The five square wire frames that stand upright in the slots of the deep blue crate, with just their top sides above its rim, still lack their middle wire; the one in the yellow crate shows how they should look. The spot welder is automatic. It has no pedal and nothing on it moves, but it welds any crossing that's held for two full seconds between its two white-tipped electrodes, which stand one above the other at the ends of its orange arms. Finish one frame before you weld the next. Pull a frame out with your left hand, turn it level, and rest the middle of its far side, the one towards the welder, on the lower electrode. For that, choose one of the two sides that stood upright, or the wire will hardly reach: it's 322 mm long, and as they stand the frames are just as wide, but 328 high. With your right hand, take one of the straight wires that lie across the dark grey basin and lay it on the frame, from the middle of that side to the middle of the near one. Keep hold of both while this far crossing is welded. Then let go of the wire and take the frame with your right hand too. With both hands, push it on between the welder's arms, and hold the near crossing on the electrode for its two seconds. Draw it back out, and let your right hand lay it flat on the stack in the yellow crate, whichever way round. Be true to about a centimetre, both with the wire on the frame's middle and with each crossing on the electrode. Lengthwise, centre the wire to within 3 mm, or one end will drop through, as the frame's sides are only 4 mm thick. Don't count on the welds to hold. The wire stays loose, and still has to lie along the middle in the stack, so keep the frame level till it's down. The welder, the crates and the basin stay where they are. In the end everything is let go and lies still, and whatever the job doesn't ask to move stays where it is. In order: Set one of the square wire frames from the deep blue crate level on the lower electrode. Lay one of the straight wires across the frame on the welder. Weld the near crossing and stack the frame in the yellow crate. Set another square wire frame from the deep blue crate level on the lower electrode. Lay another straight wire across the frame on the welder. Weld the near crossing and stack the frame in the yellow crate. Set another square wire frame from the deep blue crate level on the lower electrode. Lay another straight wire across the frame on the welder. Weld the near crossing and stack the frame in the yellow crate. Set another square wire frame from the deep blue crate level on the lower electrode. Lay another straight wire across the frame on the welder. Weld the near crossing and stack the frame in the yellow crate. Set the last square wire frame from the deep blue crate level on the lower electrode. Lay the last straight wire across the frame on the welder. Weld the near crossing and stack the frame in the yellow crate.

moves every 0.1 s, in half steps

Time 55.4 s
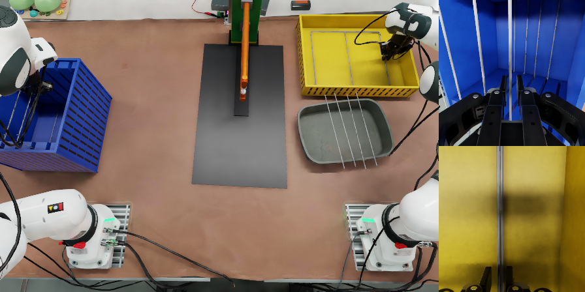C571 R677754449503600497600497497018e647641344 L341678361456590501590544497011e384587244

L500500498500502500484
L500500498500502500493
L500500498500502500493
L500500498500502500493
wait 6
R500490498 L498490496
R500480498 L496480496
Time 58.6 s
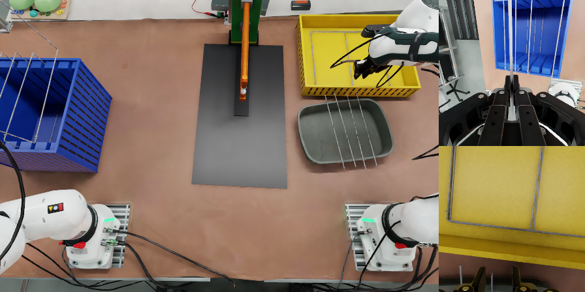C571 R622722401494600505600506507030e633591299 L349594354463593505593537496006e383586247

R375488363508494490500 L640542489503504450493
R381492373508494490500 L663558474507502444493
R408514390508496490500 L675568460509502442493
R432536404508496492500 L679578448509502440493
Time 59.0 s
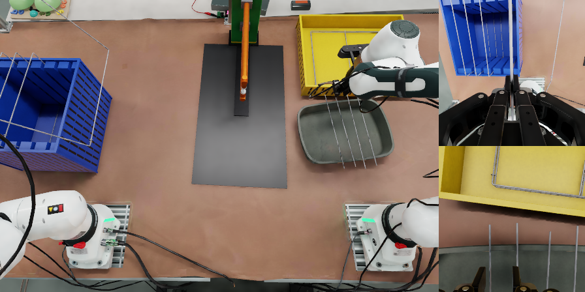C571 R603723383496600508600503509030e631587287 L373600350489599508599511492006e383587242

R468558425506498494500 L675590446509500440493
R491570442504498496500 L671598450509498438493
R505558462 L665614456507498440493
R506546480 L659624461505496440493
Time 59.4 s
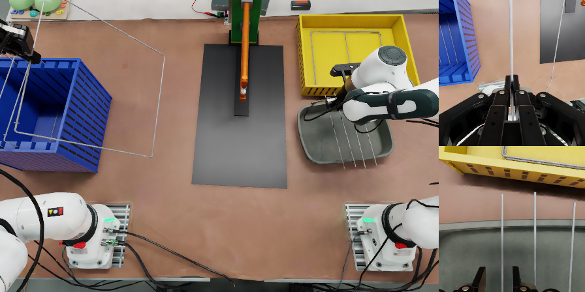C571 R600732373497600509600502509030e630587287 L400612342518598511598484488006e383594227

R502528494 L653636467501496442493
R500514502 L647644473499494444493
R500506506 L636654479495494448493
R500502506 L630660483493494450493
